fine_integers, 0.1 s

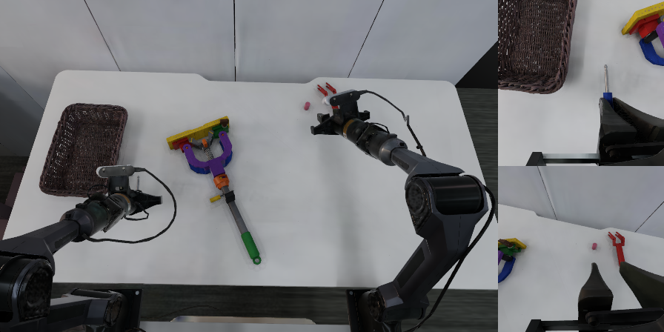R 503 -239 125, 73 23 -65, 31 -95 1, 42. L 265 292 78, 42 3 -91, 9 -100 1, 13. Camera -9 15 903, 41 -3 -91, -1 -100 3
50265,-23895,12489,-27144,-4350,-12543,4195,26545,29189,7831,-30504,-1349,-6777,1304

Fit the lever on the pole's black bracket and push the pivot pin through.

51916,-26653,13017,-26515,-4450,-13330,4166,26547,29191,7830,-30490,-1366,-6753,0
